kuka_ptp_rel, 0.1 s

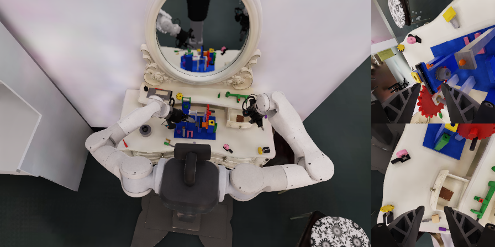R joints -6 -11 18 -112 2 15 87, 387 -307 230, 19 10 -98, 94 28 21, 33. L joints -144 38 154 -104 55 -53 -15, 395 3 153, 5 -77 -63, 40 59 -70, 33. Camera -199 12 1242, 47 2 -88, 6 -100 1

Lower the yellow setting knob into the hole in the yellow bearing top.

R: GRIP(32.7)
L: PTP_REL {A1 -2.66, A2 0.09, A3 1.65, A4 -2.97, A5 -7.18, A6 3.63, A7 -9.18}
L: GRIP(33.0)
